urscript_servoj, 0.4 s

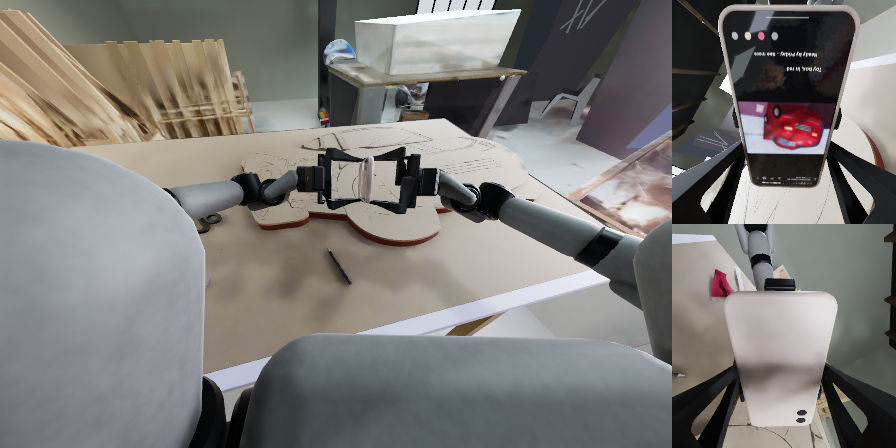R joints -26 59 -36 -118 9 -44 -30, 433 0 191, 3 100 -1, 57 -1 82, 79. L joints -49 52 -60 -92 10 -60 -20, 460 13 173, 0 -100 0, -58 0 -82, 79. Torso joints 706. Base. Camera 67 61 442, 69 1 -72, 2 -100 1
servoj([-0.4581, 1.0297, -0.6314, -2.0585, 0.1617, -0.7755, -0.5243]) # right
rq_move(31) # right
servoj([-0.8487, 0.8989, -1.0484, -1.6060, 0.1719, -1.0428, -0.3525]) # left
rq_move(31) # left
set_torso([0.706])
set_base([0.000, 0.000, 0.0000])

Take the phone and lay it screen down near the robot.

servoj([-0.4590, 1.0313, -0.6323, -2.0633, 0.1585, -0.7687, -0.5210]) # right
rq_move(145) # right
servoj([-0.8487, 0.8992, -1.0484, -1.6042, 0.1720, -1.0457, -0.3526]) # left
rq_move(147) # left
set_base([0.000, 0.000, 0.0001])
